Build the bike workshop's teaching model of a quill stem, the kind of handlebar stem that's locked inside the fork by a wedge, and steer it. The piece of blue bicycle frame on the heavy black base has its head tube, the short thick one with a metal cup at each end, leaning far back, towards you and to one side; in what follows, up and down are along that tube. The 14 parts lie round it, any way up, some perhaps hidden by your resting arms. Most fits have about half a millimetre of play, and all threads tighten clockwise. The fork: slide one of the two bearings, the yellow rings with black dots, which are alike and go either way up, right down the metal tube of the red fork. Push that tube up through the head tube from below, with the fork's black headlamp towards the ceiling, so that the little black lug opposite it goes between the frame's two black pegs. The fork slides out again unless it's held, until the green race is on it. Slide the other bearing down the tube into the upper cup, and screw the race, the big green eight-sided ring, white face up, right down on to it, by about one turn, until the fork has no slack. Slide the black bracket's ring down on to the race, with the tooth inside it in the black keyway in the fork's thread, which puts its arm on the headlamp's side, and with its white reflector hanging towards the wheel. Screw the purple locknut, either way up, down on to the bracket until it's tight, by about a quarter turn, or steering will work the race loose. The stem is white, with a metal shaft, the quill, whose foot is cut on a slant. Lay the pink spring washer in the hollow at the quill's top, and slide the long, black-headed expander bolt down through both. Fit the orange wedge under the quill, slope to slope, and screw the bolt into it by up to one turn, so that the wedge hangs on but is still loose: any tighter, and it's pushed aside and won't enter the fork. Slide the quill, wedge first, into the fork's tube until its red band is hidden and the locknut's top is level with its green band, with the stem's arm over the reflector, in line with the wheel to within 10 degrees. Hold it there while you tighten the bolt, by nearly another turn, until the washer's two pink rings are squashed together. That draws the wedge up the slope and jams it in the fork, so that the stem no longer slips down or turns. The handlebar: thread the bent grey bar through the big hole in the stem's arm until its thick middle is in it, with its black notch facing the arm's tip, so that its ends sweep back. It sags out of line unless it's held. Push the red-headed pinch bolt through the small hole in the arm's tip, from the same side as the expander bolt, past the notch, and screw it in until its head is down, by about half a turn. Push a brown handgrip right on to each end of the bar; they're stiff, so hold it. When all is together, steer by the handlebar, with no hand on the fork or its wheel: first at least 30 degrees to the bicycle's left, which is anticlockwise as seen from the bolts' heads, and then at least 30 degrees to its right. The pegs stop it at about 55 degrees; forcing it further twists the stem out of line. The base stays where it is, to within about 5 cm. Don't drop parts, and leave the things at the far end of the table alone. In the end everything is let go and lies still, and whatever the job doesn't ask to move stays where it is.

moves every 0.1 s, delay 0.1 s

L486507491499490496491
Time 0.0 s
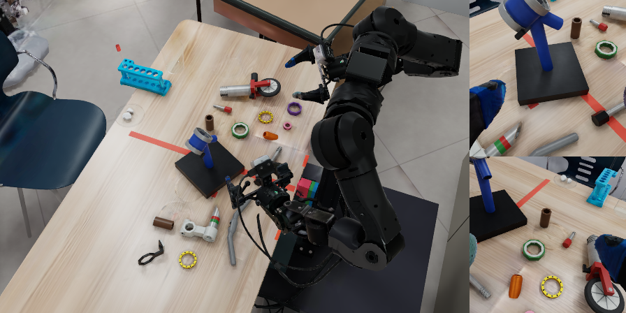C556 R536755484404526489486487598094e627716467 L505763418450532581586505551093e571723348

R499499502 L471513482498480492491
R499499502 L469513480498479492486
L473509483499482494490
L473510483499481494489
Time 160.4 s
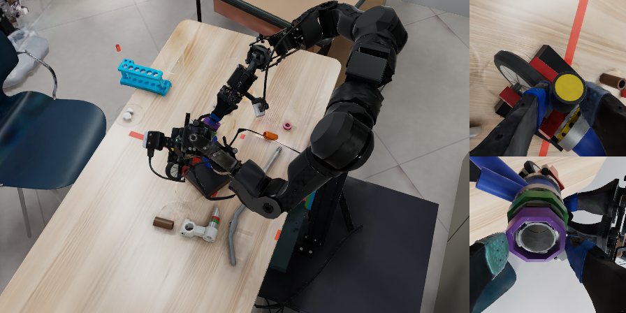C556 R484757450442563449489432428044e562718503 L460768435467584544512458590022e521738383

R498501499474529478490
R498501499474529477490
R498502499474529477490
R498501499473530477490
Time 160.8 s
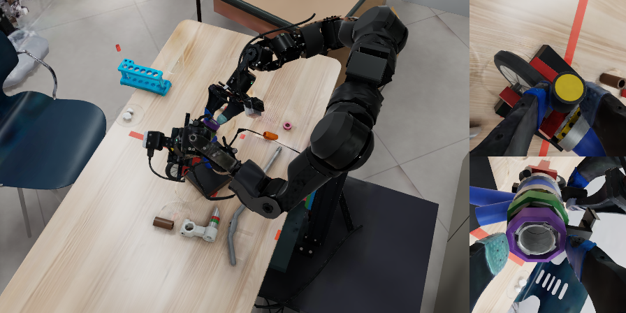C556 R484758450442565451436426480044e563726498 L460769435467584544513457590022e521738383

R498501500475529477490 L500500500
R499502500480524481490
R500500500500500500490
R500500500500500500460 L501500498
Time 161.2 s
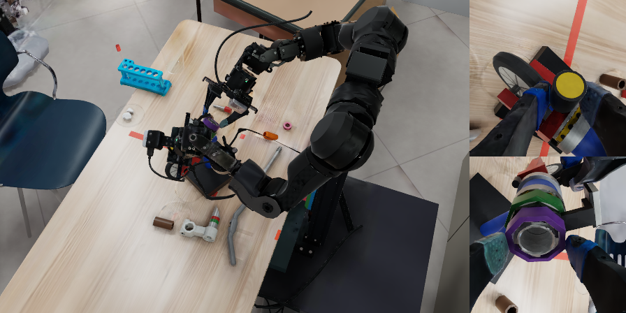C556 R484759450442565451421440513045e563727497 L460769435467583544513458590023e521738383

R501501499497504496460
R499500500497503498460
hold
R499501500495504497490 L500500498
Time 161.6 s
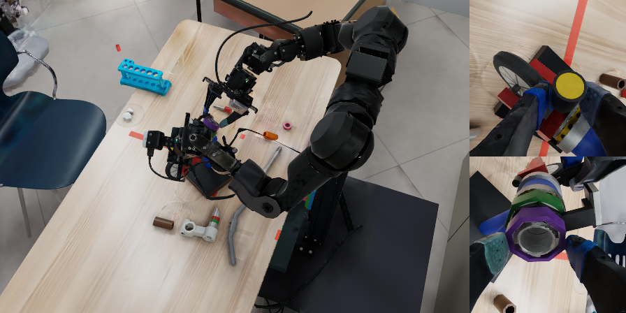C556 R484759450443566452420442515044e563727497 L460769435467583544513458590023e521738383

R498501499491508495490 L500500498
R500500500500500500490 L499501498
R500500500500500500490 L499501497
L499501497
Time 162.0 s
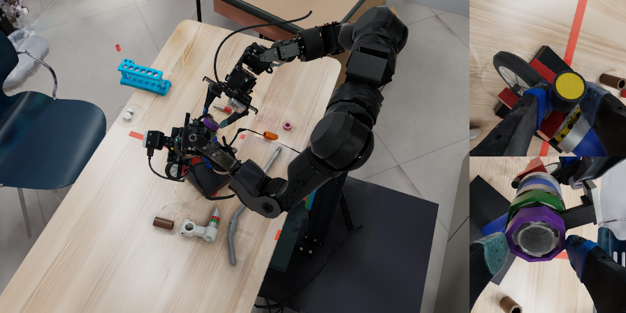C556 R484759450443566452419444519045e564728496 L460769435467583544513457590023e521738383

L499501498
L499501497
L499501497499499500520
L499501498499499500520
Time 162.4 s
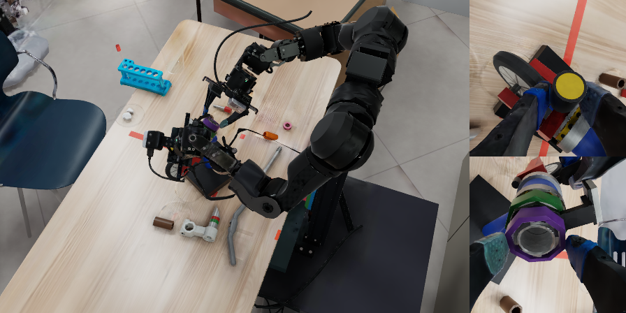C556 R484759450443566452419445520045e564727496 L460769436468583545513457589024e521738383

L499501497499500501515
L498503496
L499503497
L500503497
